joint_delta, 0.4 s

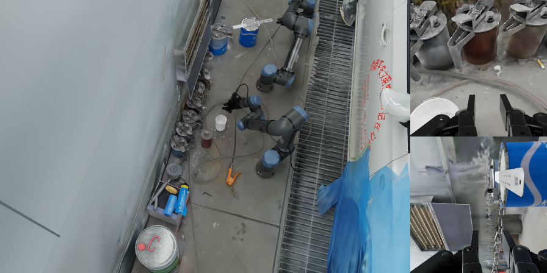R joints -198 -135 -65 -164 143 -93, -78 -885 245, 94 34 3, 2 2 -100, 28. L joints -137 -94 -134 0 112 -22, 343 -25 189, 71 -20 -68, -28 -96 -1, 30. Camera 433 1405 2482, 1 -45 -89, -100 -7 2

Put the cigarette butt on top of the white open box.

R500503501501499500501 L386278674530636378499
